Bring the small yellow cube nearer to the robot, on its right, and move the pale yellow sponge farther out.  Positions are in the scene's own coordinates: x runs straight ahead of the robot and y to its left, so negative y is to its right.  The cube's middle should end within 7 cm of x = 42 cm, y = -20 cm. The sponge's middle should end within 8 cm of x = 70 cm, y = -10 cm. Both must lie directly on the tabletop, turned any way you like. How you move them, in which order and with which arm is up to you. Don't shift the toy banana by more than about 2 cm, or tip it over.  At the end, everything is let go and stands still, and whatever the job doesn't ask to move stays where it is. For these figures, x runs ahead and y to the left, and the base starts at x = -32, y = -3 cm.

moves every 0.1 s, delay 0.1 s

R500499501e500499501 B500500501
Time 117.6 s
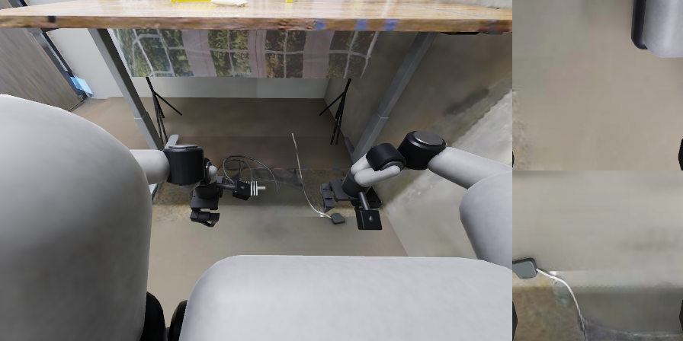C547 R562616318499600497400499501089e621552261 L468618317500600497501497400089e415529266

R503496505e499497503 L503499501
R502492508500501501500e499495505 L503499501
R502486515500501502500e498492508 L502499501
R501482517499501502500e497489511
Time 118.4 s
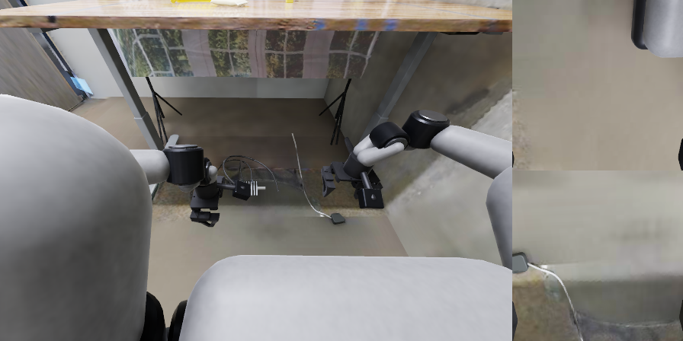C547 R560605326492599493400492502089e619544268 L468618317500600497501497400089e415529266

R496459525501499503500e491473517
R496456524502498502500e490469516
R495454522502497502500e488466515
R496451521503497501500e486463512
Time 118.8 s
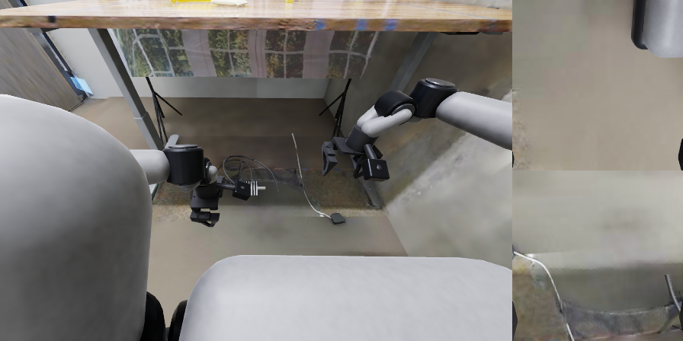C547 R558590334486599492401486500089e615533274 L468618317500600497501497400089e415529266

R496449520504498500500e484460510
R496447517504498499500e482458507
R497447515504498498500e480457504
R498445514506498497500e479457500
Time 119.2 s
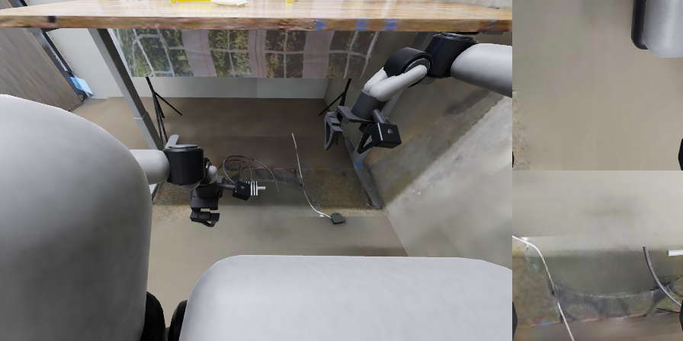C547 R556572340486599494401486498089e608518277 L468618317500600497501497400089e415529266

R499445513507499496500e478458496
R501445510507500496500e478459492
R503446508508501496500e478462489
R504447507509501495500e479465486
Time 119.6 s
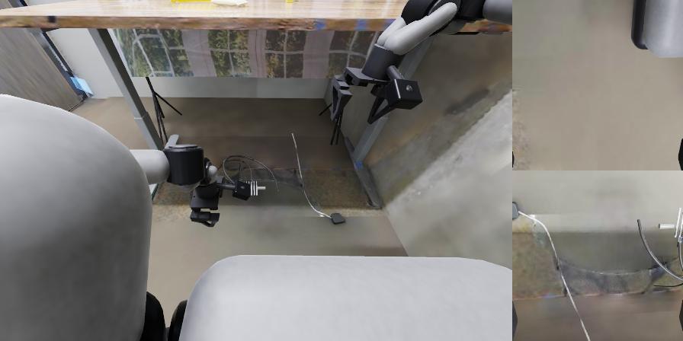C547 R556553343491600501400491498089e600502274 L468618317500600497501497400089e415529266

R503448505509502496500e479468485
R503452502508502496500e480472484
R504456501508502496500e482476484
R504461500508501496500e485480486
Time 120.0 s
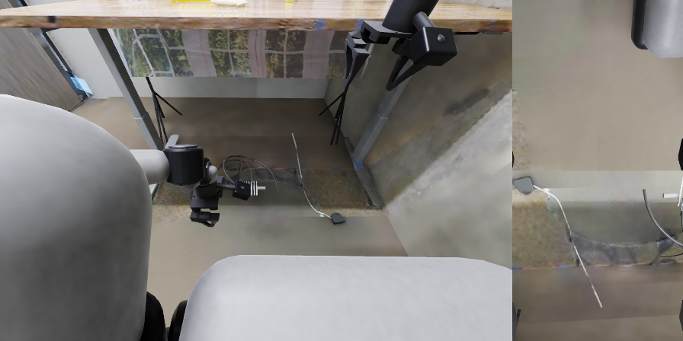C547 R558535345495599511400495500089e593492269 L468618317500600497501497400089e415529266

R503467499507501497500e487485487
R503475499505501497500e491489490
R502484500503501498500e494494494
R502493500e497497498
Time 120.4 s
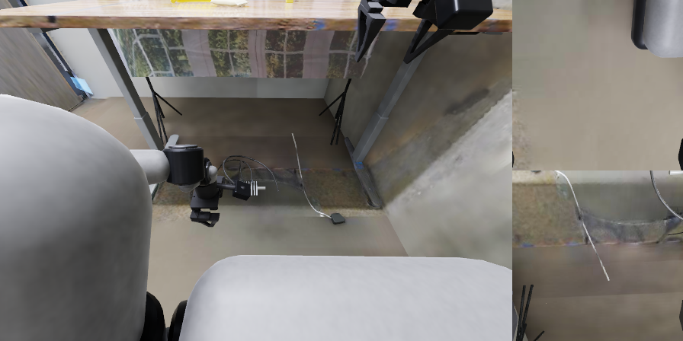C547 R558525344498598518400498502089e589487265 L468618317500600497501497400089e415529266

R502498500
R502499500
R502498501
R502498501
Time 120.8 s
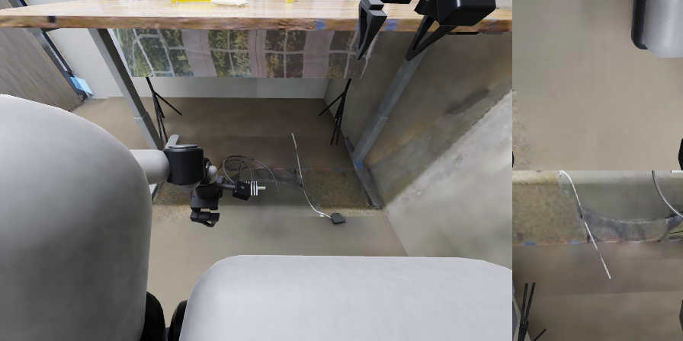C547 R558526344499598518400498502089e588486265 L468618317500600497501497400089e415529266

R502498500
R501498500
R501498500
hold
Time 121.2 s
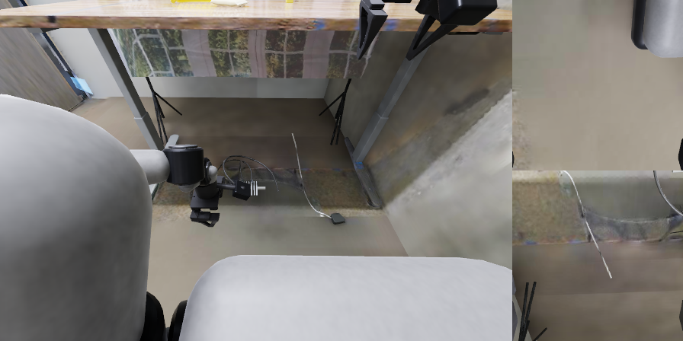C547 R559525344499598518400499502089e588486265 L468618317500600497501497400089e415529266

hold
R500494500500500500460 L498500494
R500488500500500500460 L496499489
R500485500500500500474 L495499486
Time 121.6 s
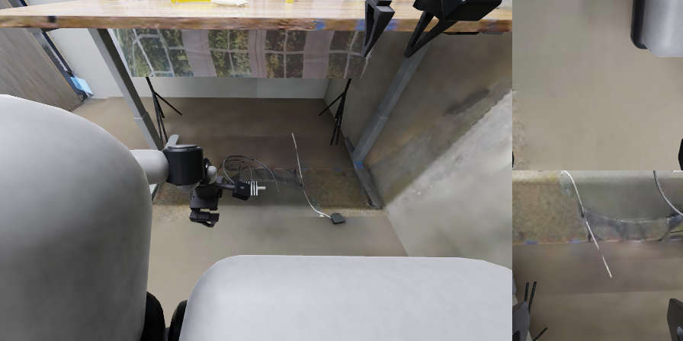C547 R559523344499598518400499502055e586486265 L468618315500600497501497400089e415527265

R500486500500500500495e483493501 L494499486
R500487500e472489501 L494499486e502482489
R497483500 L494499486e504480490
R492480500 L493496491
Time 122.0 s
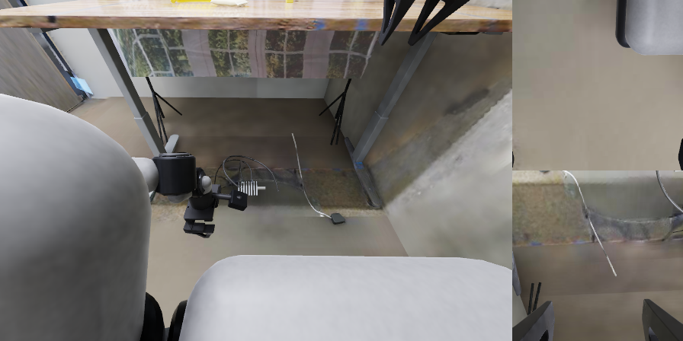C547 R560518344498599517400498503048e580482266 L467619306501600494501494400089e415523261

R494481501e487483502 L494495494
R499487500e490486502 L495497491
R499487500499500500500 L496496491
R497484500 L495497489e503478499
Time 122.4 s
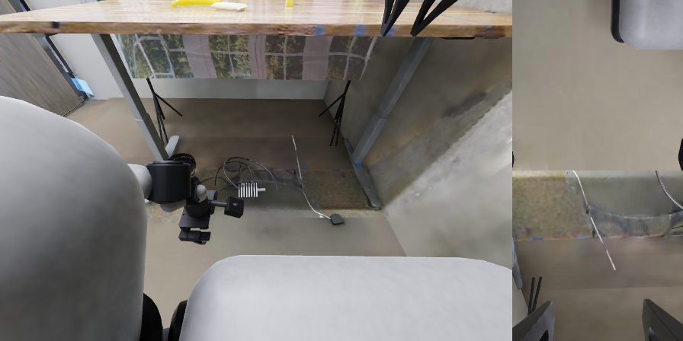C547 R561516348501598517400500503048e575480269 L465620309500600498501498400089e415520263

R497481500 L495497484e503475499
R498481500 L494492490
R498481500 L496490496503501500500
R498482500 L495495488
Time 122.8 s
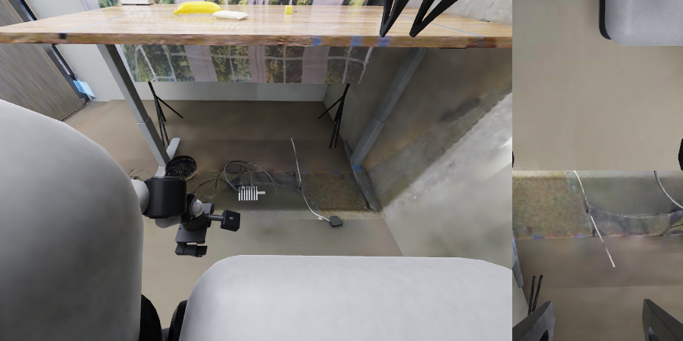C547 R560514345501598517400500503048e574479267 L462624301500600497500497400089e415518259

R498482500499499501500 L493496486
R499482500 L493496485e501479502
R499485500 L495495489e503482502
R499486500 L497494492
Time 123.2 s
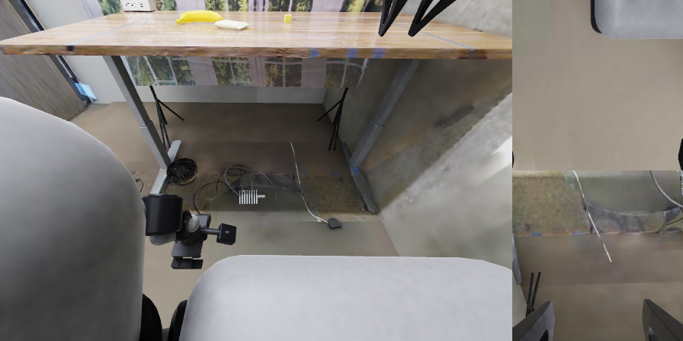C547 R557512345500598518400500502048e572477267 L456629292499600494502494400089e413518258

R499486500 L497494497
R500484500 L496496489
R501483500499500500500 L495497483
R501483500 L495496485
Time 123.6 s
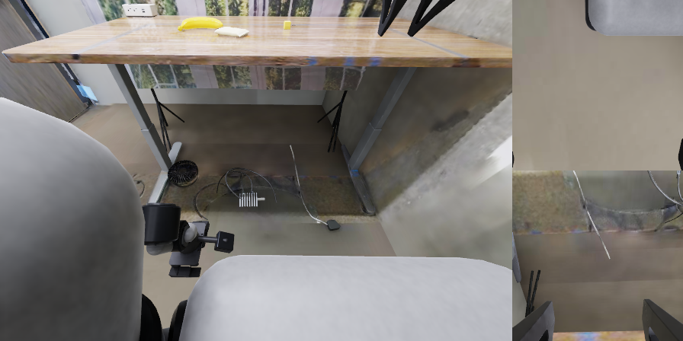C546 R561513345500599517400499503048e575478267 L459633291500600497500497400089e416519260

R500482500 L494495486
R500482500 L495495485e501484505
R500482500499500500500 L494496484e501484505
R500485500 L498495490
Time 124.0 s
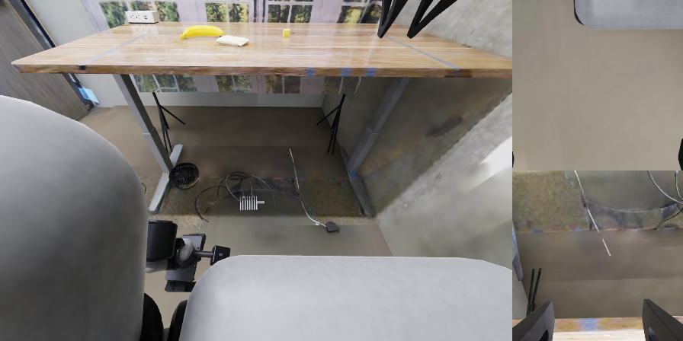C546 R557516348500599517400500503048e571481270 L451644287499600496500496400089e411525264

R500486500 L499494495
R500487500 L497497490
R500484500 L495497486
R500482500 L495496485
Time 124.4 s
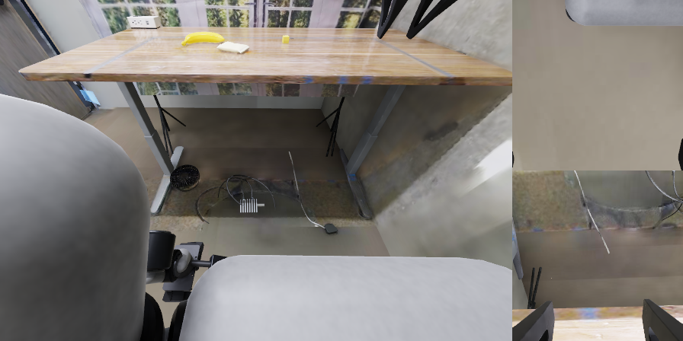C547 R558516351499599517400499503048e573481273 L452647287500600497501497400089e413527266

R500482500499500500500 L495496484
R500482500 L496496484
R500482500 L497496484
R500483500 L497495485
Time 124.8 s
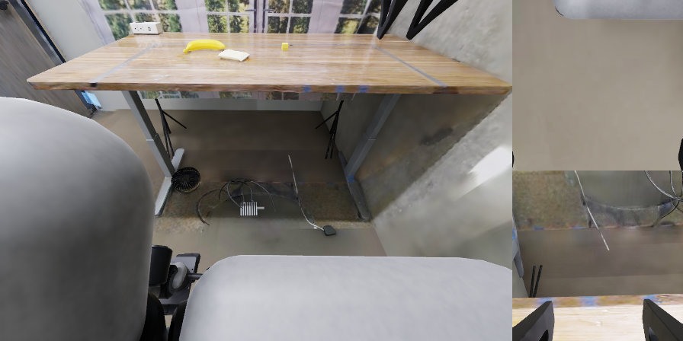C546 R560515345499599516400499503048e575480267 L452652276499600497501497400089e415529261

R500488500 L498496489
R500489500 L498496489
R500489500498500500500 L497498490
R500487500 L496498488
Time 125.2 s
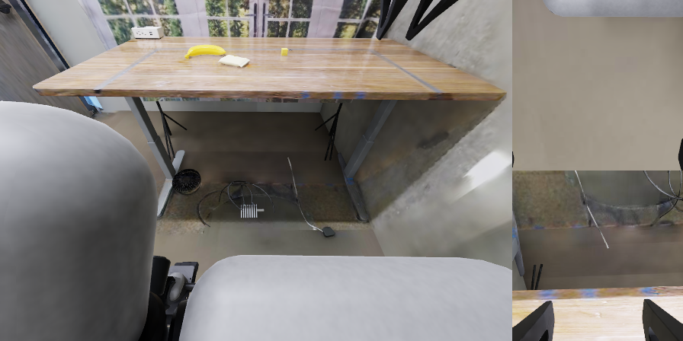C547 R562519343499599516400499503048e576483265 L451660269499600497501497400089e416535259

R500487500 L499496489
R500488500 L499495493
R500490500 L499497494
R500491500 L498498495
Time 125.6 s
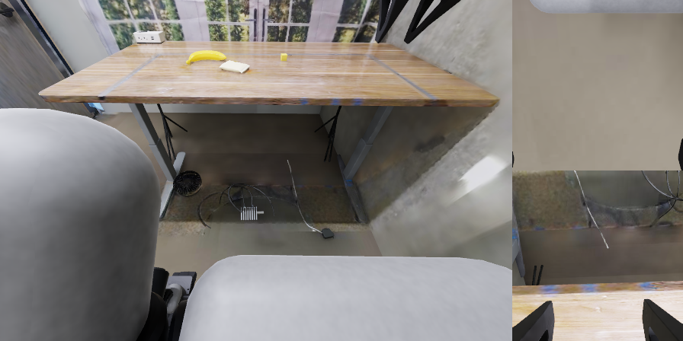C547 R561519346499599515400498502048e576482268 L450663267500600497501497400089e415538261

R500491500 L498498494
R500492500 L500498497
R500492499 L499498496
R500493500 L499498497
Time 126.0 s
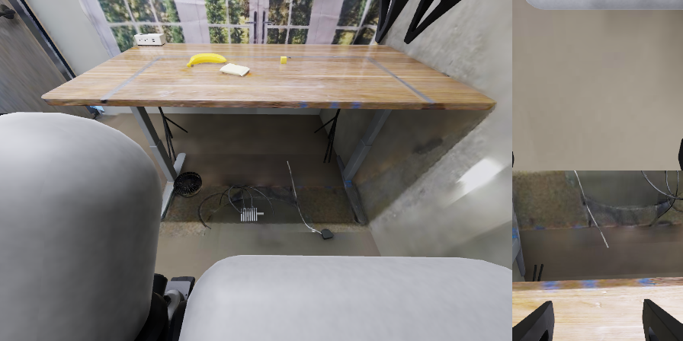C547 R561518345499599515400499503048e575481268 L448664264500600496500496400089e415539262

R500493500 L499498497
R500494500 L499498498
R500493500 L499498497
R500494500 L499499498
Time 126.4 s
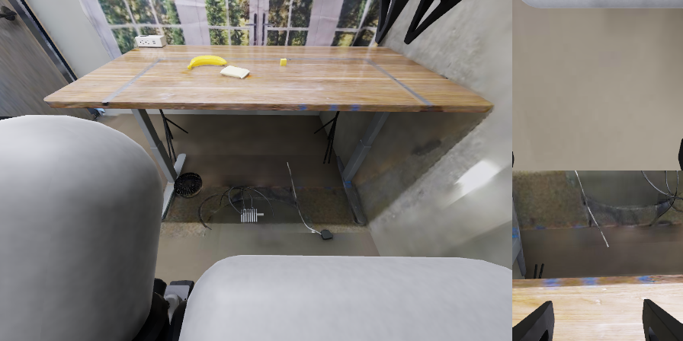C547 R561519345499599515400499503048e575481268 L448666263500600496500496400089e415540262

R500493500 L499499496
R500492500 L499498496
R500493500 L500498498
R500493500 L499498497
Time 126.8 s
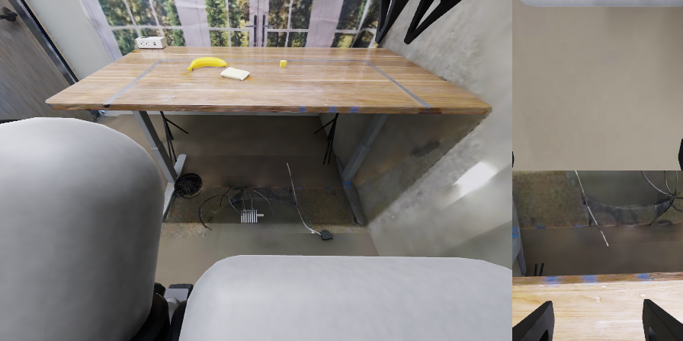C547 R559520345499599515400499503048e574483267 L446669260499600496500496400089e414543261

R500495500
R500497500
R500498500
L502499503
